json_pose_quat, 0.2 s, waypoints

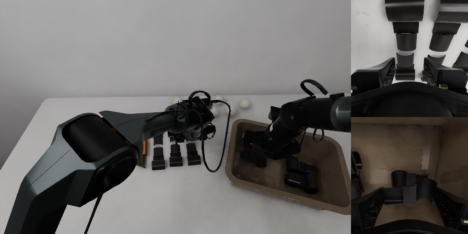R 328 -215 71, 19 3 -98, 28 96 8, 80. L 407 -8 40, 37 3 -93, -9 100 -1, 44. Camera 17 31 586, 66 1 -75, 0 -100 -2
{"right": {"position": [0.328, -0.215, 0.071], "rotation": [0.092, 0.145, 0.985, 0.029], "gripper": 0.080}, "left": {"position": [0.407, -0.008, 0.040], "rotation": [0.187, -0.045, 0.981, 0.006], "gripper": 0.044}}

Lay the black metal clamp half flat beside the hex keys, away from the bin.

{"right": {"position": [0.286, -0.191, 0.127], "rotation": [0.067, 0.124, 0.984, 0.113], "gripper": 0.069}, "left": {"position": [0.351, 0.001, 0.077], "rotation": [0.075, -0.124, 0.988, -0.048], "gripper": 0.084}}
